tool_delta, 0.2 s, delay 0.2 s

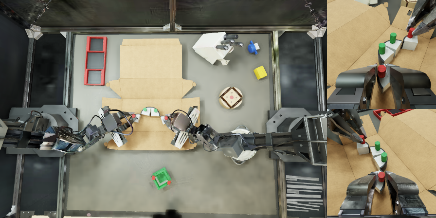R -13 807 48, -74 53 41, 49 2 87, 13. L -141 808 57, 73 53 43, 52 -2 -85, 12. Camera 860, -3 99 10, 100 3 0

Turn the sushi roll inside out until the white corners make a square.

R507509499533501478487 L507495500465502523488
